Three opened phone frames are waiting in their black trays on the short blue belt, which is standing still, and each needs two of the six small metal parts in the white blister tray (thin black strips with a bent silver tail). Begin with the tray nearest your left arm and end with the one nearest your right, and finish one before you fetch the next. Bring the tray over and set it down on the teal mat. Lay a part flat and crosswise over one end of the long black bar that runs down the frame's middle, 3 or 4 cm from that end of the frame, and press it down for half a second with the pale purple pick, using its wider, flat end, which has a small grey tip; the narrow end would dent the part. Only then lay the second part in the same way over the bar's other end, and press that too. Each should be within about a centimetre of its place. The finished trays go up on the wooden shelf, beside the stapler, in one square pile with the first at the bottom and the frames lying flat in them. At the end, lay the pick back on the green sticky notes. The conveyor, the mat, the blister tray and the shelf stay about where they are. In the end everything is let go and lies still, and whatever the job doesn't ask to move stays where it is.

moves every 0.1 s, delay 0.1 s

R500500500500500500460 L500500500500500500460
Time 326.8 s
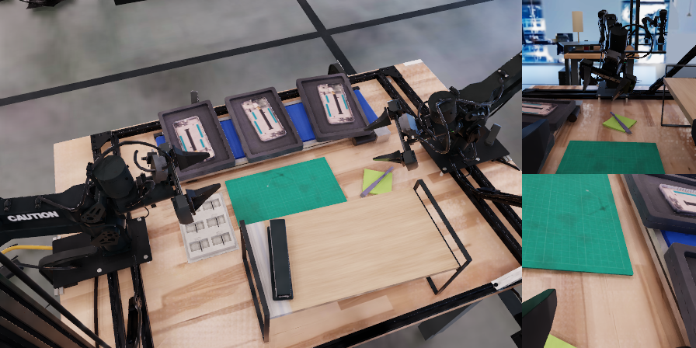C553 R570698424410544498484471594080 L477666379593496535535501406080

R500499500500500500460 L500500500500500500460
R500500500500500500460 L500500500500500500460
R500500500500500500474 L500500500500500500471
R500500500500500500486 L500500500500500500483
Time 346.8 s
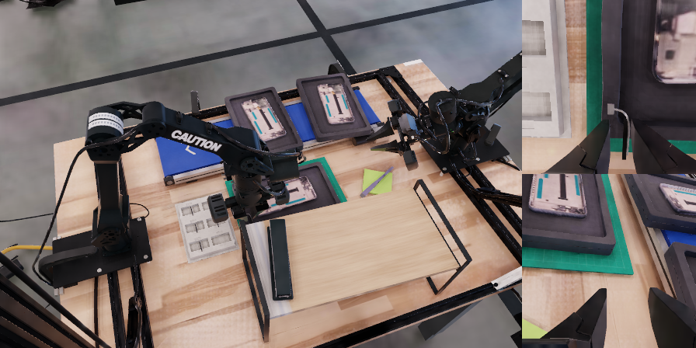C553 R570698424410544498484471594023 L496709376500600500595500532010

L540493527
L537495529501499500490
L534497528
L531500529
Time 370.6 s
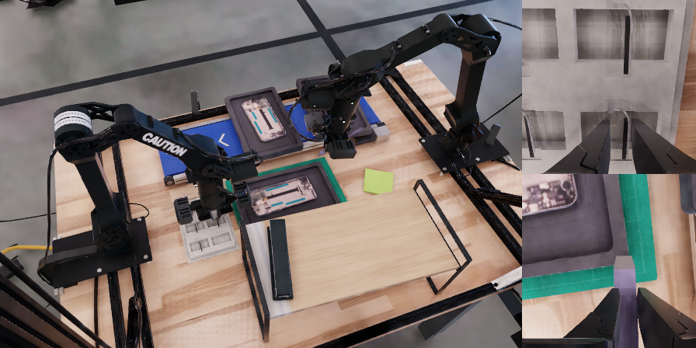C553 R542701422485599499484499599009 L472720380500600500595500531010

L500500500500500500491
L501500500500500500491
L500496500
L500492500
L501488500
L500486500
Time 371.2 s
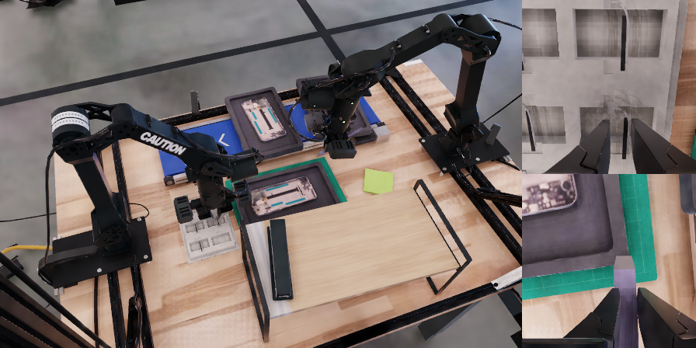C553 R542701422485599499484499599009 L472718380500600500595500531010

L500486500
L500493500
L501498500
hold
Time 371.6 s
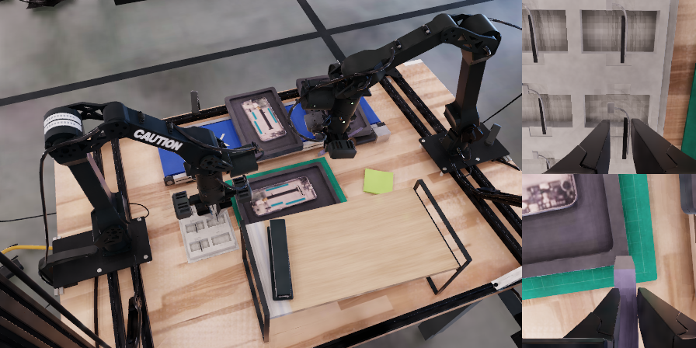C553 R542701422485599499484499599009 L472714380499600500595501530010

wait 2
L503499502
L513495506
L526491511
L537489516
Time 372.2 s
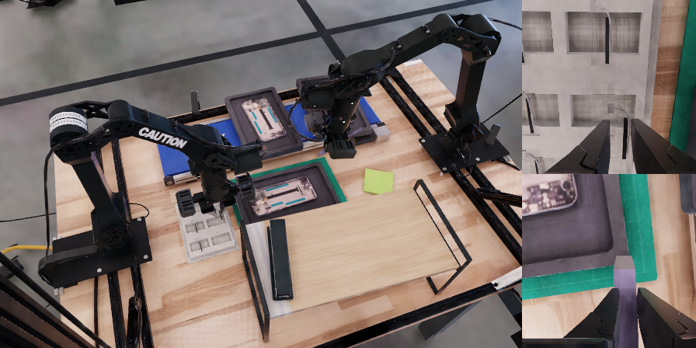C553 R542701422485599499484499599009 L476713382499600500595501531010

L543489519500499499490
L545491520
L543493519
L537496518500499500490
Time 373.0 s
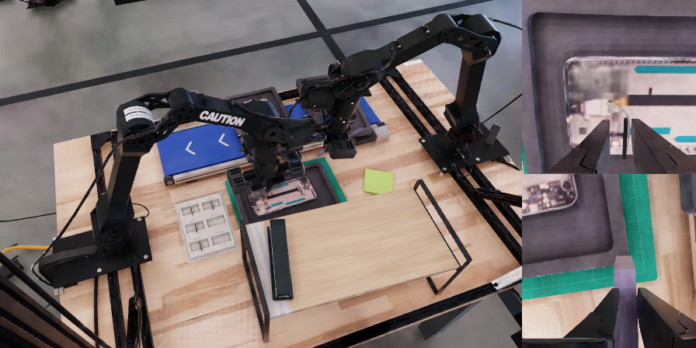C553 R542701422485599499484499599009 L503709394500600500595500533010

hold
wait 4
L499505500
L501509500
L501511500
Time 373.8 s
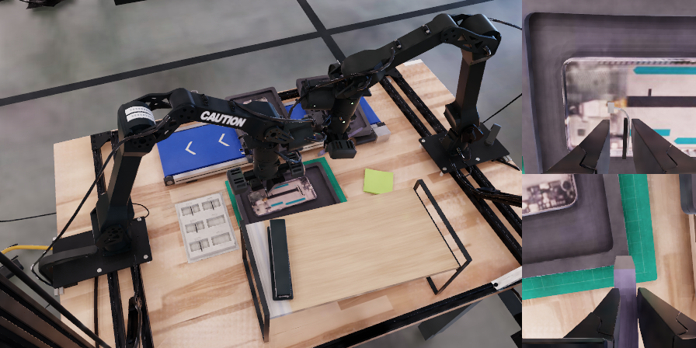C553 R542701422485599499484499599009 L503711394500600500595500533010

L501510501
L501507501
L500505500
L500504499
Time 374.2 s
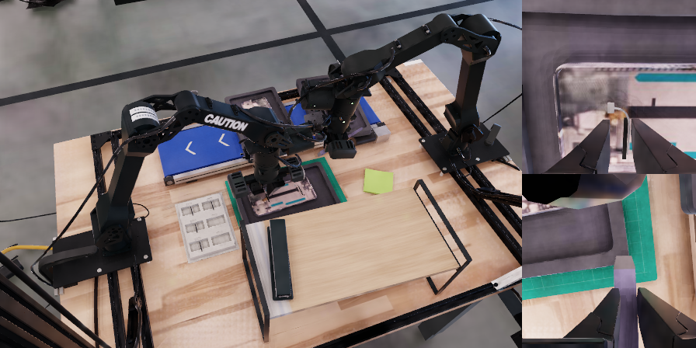C553 R542701422485599499484499599009 L503714394500600500595500532010

L500505500
L500503500
hold
hold
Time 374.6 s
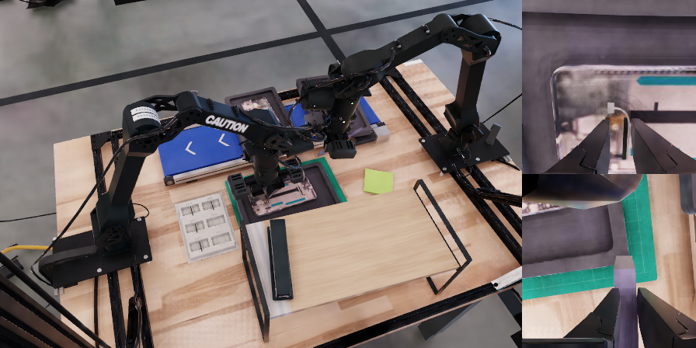C553 R542701422485599499484499599009 L503716394500600500595500532010

L500500499500500500514
L500500500500500500514
L499500500500500500511
hold
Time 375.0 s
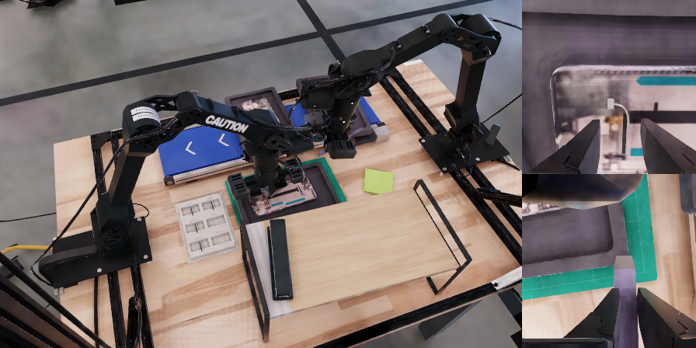C553 R542701422485599499484499599009 L503716394500600500595500533022

hold
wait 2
L500496500
L501492500
L500488500
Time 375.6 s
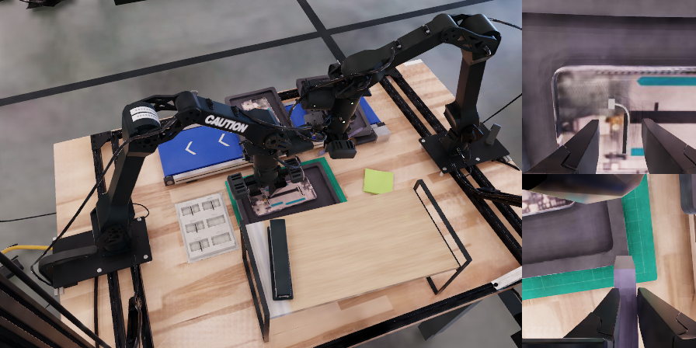C553 R542701422485599499484499599009 L503715394500600500595500533022

L500486500
L500485500
L501489500
L500495500
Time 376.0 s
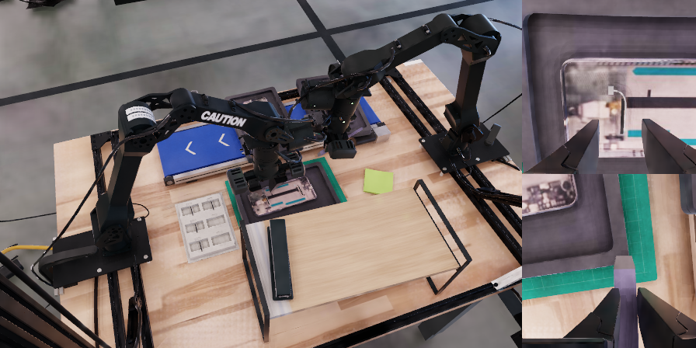C553 R542701422485599499484499599009 L503710394500600500595500533022

hold
hold
hold
L499498500501502500500
L494494498502506499500
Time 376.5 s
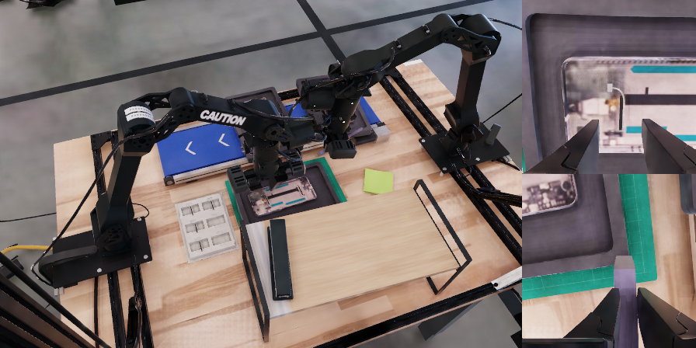C553 R542701422485599499484499599009 L503709394500600500595500532022

L488490496504512498500
L481487495506518497500
L475486494508522496500
L470486492510525496500
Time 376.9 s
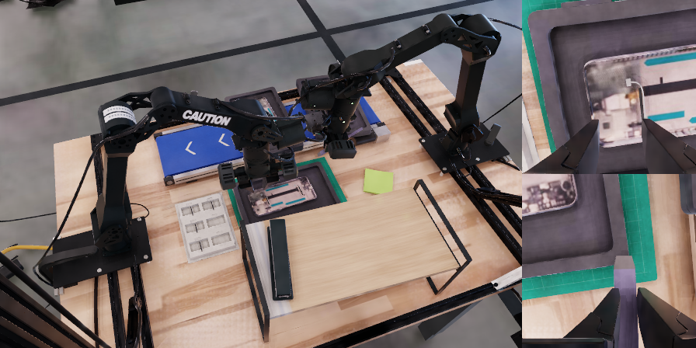C553 R542701422485599499484499599009 L498704393504600505599495514022

L467488492512527497500
L464491493513528497500
L463495493513528498500
L465499494514527499500
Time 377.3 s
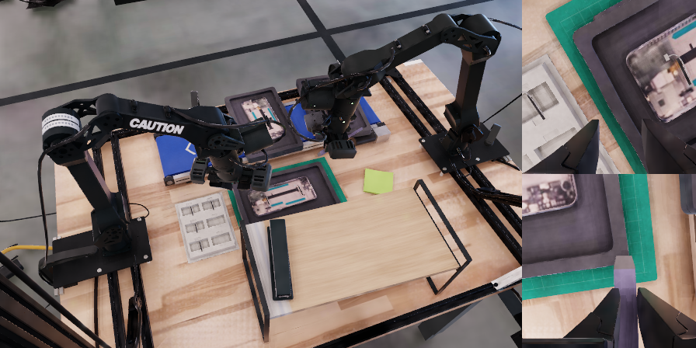C553 R542701422485599499484499599009 L484699390514597517596491475022

L468503494513525500500
L472505496512521500500
L477506497510517500500
L483506498508513500500
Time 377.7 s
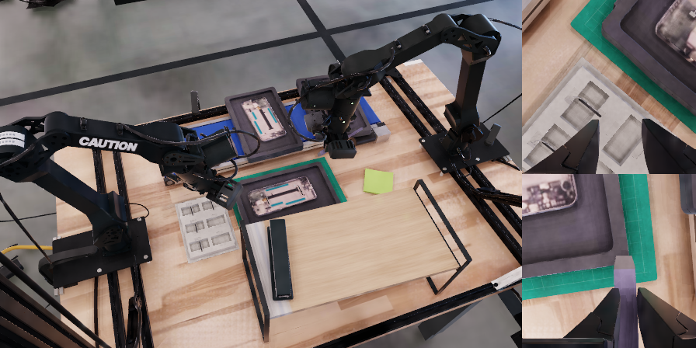C553 R542701422485599499484499599009 L472700387523593527583497444022

L490504499505508500500
L496502500502503500500
hold
hold
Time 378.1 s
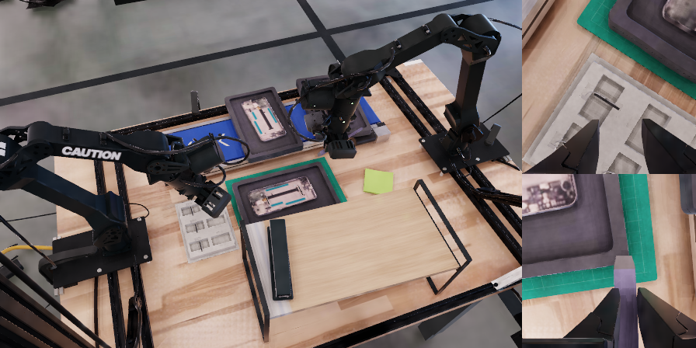C553 R542701422485599499484499599009 L468702387525592531577500436022

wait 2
R497499498
R489498494500499500492
R477497487500497501492
R468496481499496502492
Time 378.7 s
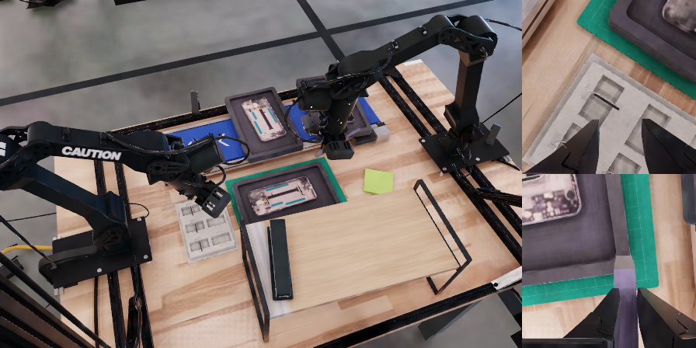C553 R539701421485599498483499599009 L469702387526592531577500436022

R462497476499495502492
R459498472500495502492
R458501468500494502492
R461503467499493502492
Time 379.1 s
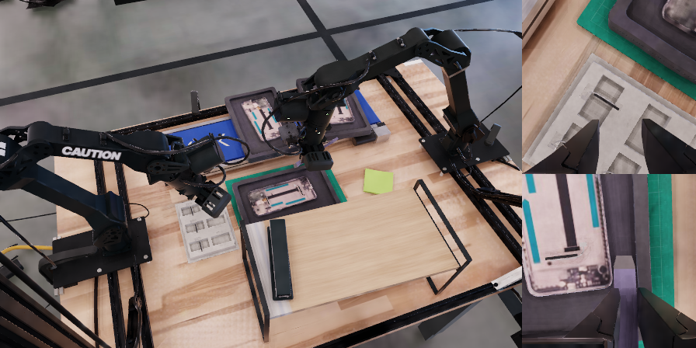C553 R524701411483598497477499597009 L469702387526592531577500436022

R466505468499494502492
R472508469500494502492
R477507473500495502492
R484507480500496501492
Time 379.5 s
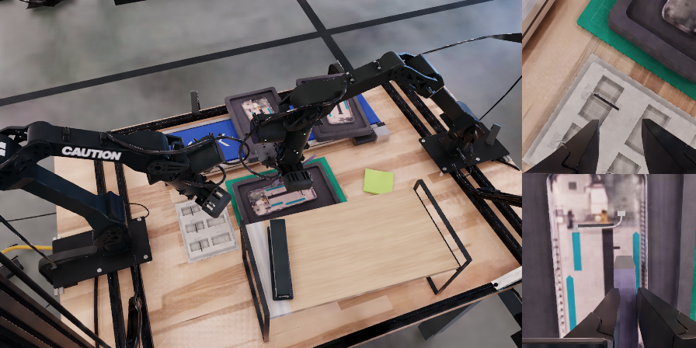C553 R511704398481598494469499595009 L469702387526592531577500436022

R490504488
R496502495
hold
hold
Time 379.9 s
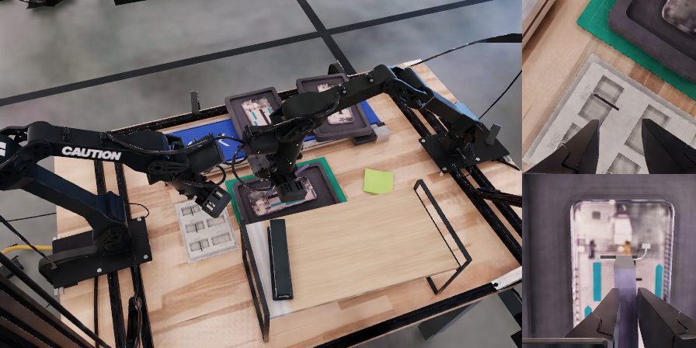C553 R508706394481598494466499594009 L469702387526592531577500436022

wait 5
R500502500
R500504500
R500504500
R500504500500500499492
R499504500
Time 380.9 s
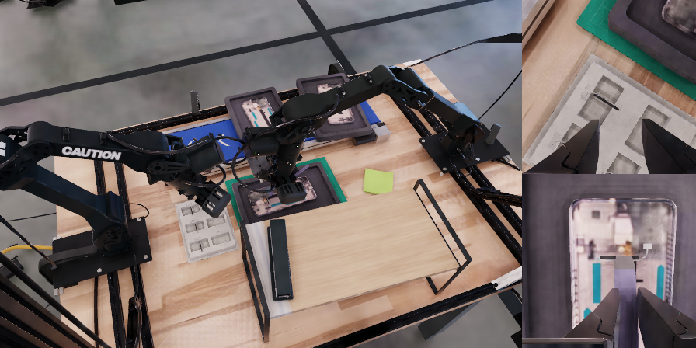C553 R508707394481598494466499594009 L469702387526592531577500436022

R499503500
R499503500
R499503501
R500504501
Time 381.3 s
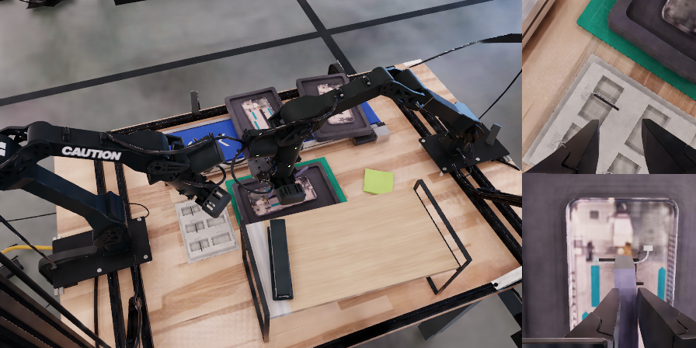C553 R508709394482598494466499594009 L469702387526592531577500436022

R500504500
R500502500
R500502500
R500502500
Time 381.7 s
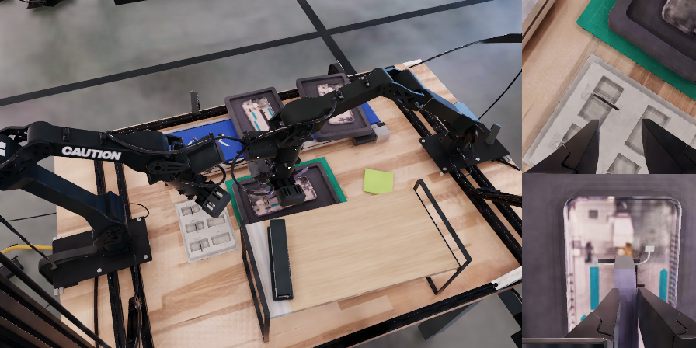C553 R508710394482598494466499594009 L469702387526592531577500436022

R500503500
R500503500
hold
hold
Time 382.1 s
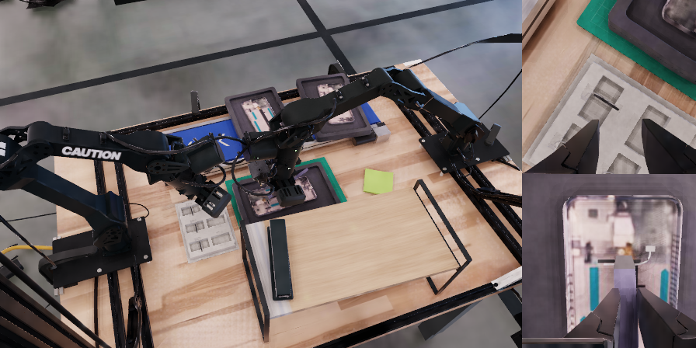C553 R508711394481598494466499594009 L469702387526592531577500436022

hold
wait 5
R500496500
R500492500
R499487500
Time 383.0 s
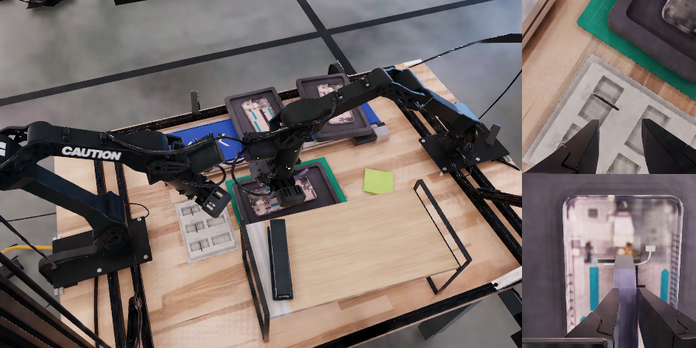C553 R508711394482598494466499594009 L469702387526592531577500436022

R499483500
R499486499
R500493500
R500496500
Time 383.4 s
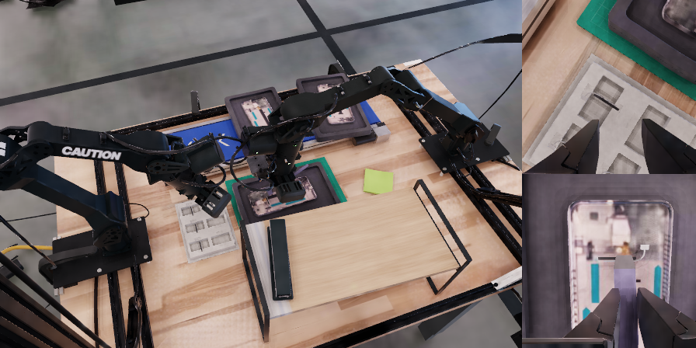C553 R508706394482598494466499594009 L469702387526592531577500436022

hold
R500498499
R499497500
R500498500
hold
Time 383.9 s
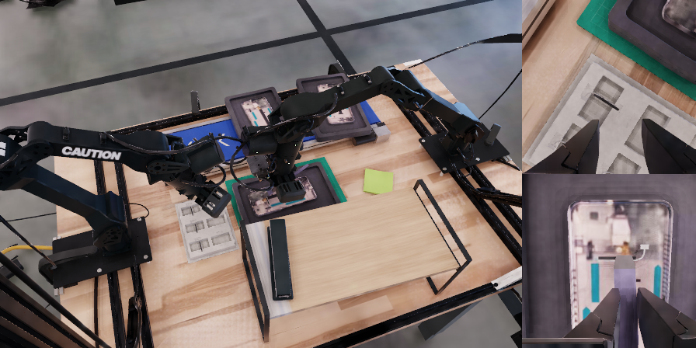C553 R508706394482598494466499594009 L469702387526592531577500436022

hold
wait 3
R500499500
R504496502
R508490503
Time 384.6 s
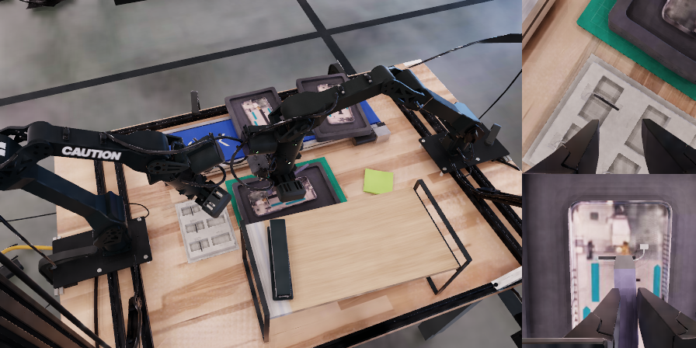C553 R508706394482598494466499594009 L469702387526592531577500436022

R513485506
R518483509
R523480511
R528478512
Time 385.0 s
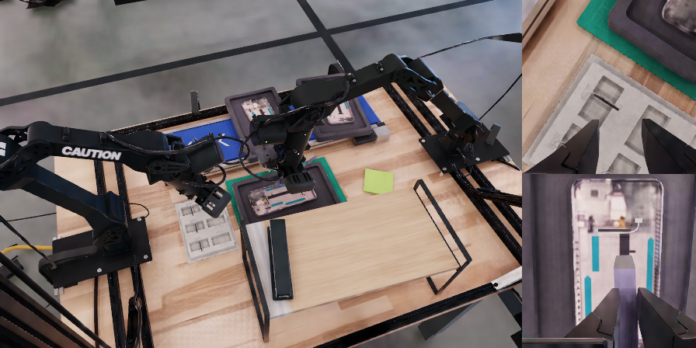C553 R514699397481598494466499594009 L469702387526592531577500436022

R533479514
R538480515499501501492
R543483517
R547486518
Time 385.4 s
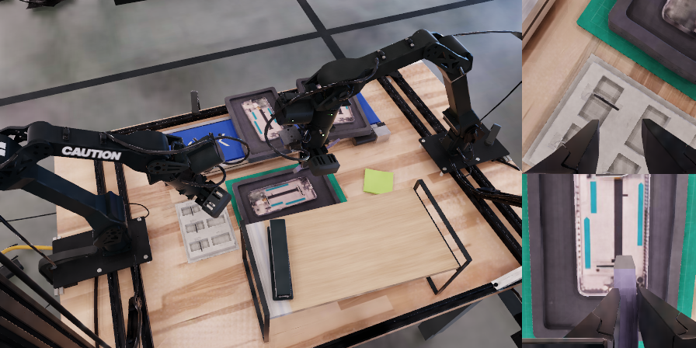C553 R527690402480598494467499594009 L469702387526592531577500436022

R550490519500500501492
R553496518
R553500518
R553505518500500501492
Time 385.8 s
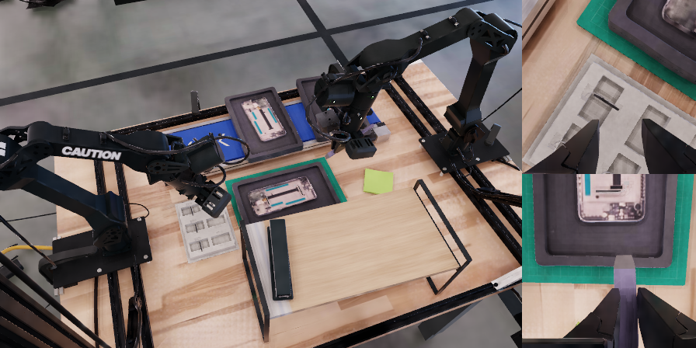C553 R547686409479598493467500594009 L469702387526592531577500436022

R553510518
R550514517499500501492
R547517516
R543520515500501501492
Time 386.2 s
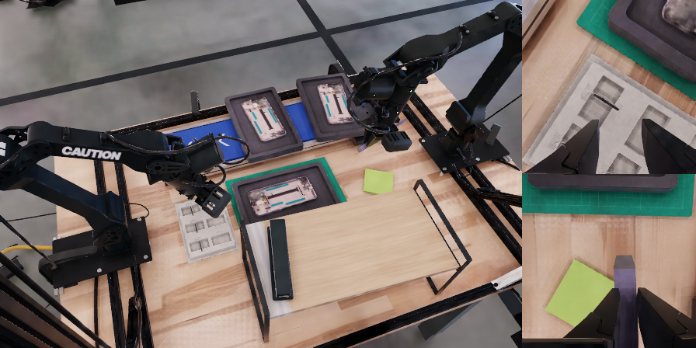C553 R568689416477597493467500594009 L469702387526592531577500436022

R539521512
R534521510
R528519509
R522517507
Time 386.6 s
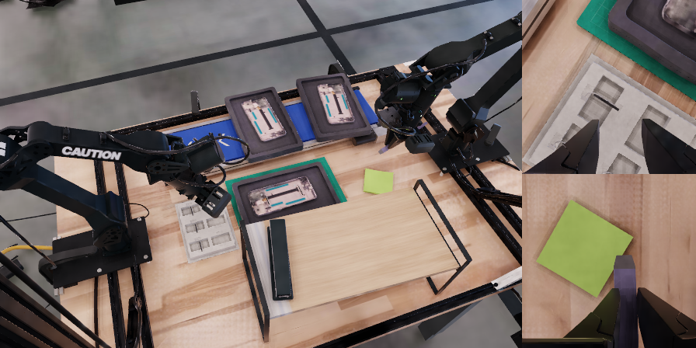C553 R583697421476597492467500595009 L469702387526592531577500436022

R516513505500500501492
R509508503
R503502501
hold
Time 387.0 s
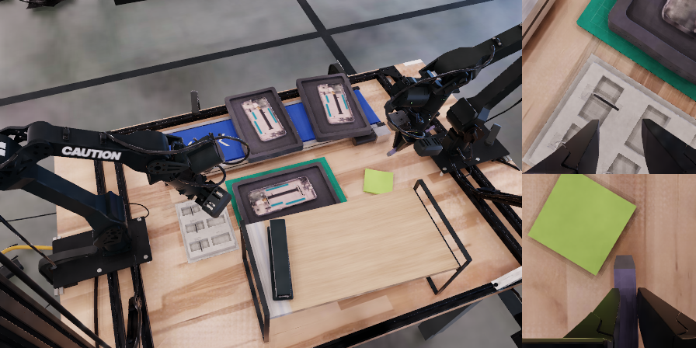C553 R588701422475597492468500595009 L469702387526592531577500436022

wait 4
L504500501500502500500
L514499504500505499500
L528497510500509498500
L541498515500514497500
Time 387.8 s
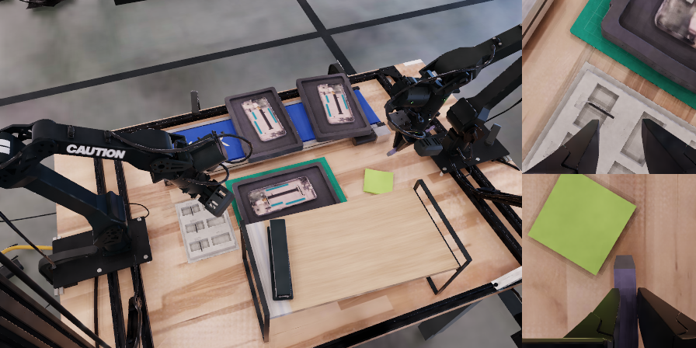C553 R588701422475597492468500595009 L472701388528591529574499433022

L550499521501518496500
L556502528502520495500
L556505534504520494500
L553508537505519493500
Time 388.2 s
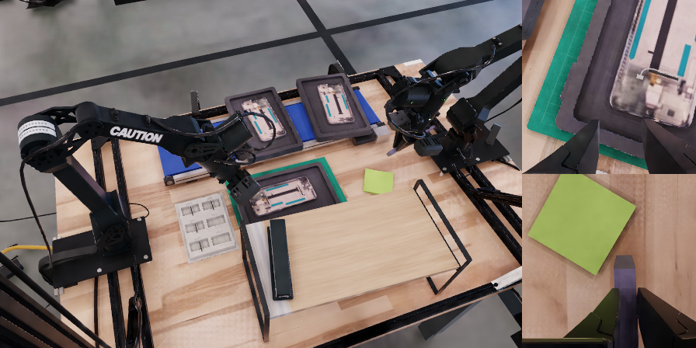C553 R588701422475597492468500595009 L492702398540589522555496417022

L547510536506518493500
L539511534506516494500
L529510527506513495500
L517507517504508497500
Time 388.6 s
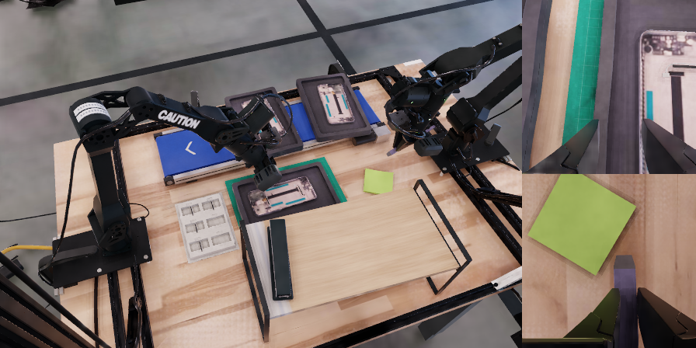C553 R588701422475597492468500595009 L510707411552583517534499406022

L507503506501503499500
hold
hold
hold
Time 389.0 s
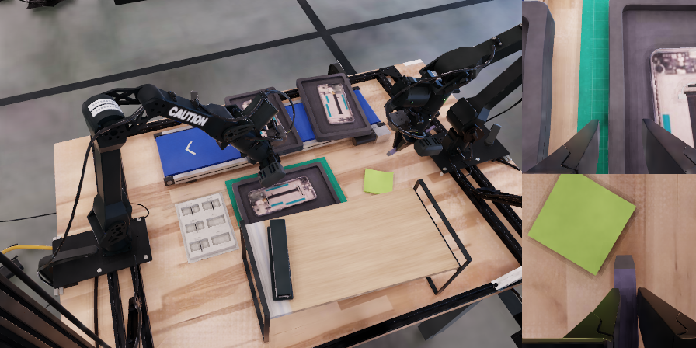C553 R588701423475597492468500595009 L513708414555582516529500404022

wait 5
L500505500
L500510500
L499514500
L500513500
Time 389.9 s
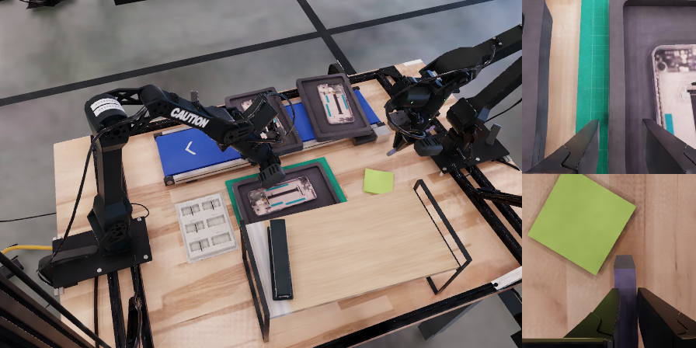C553 R588701423475597492468500595009 L513710414555582516529500404022

L500513500
L500513500
L500508499
L500505500
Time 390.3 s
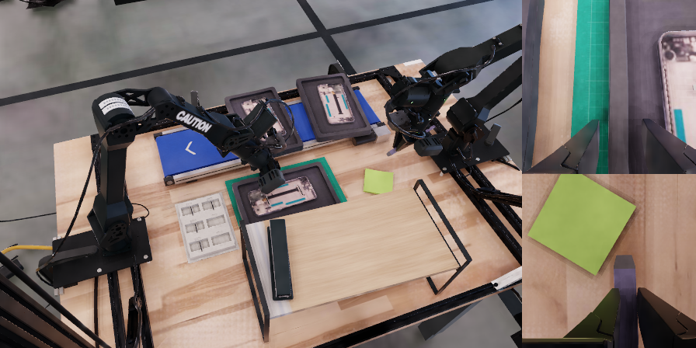C553 R588701423475597492468500595009 L513715414555582516529500404022

L500504500
L500505500
L499504499
L500502499
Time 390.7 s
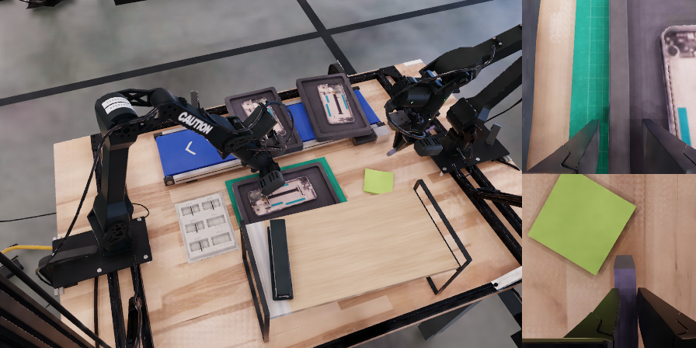C553 R588701423475597492468500595009 L513717414555582516529500404022

hold
L500500500501500500477
L500499501501500500477
L500500500500500500489
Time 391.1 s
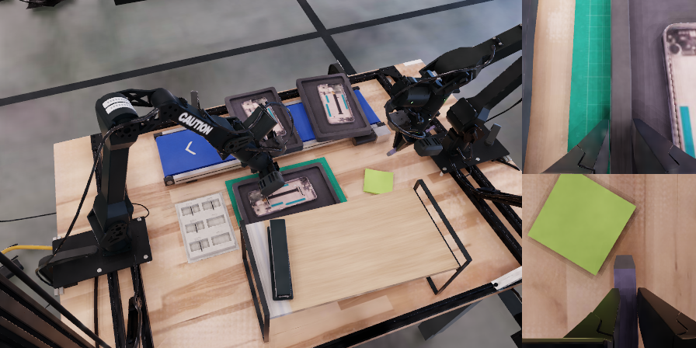C553 R588701423475597492468500595009 L513717414555582517529500404011

L500500500500500500490
L500500499500500501490
L500500500500500500490
L500496500
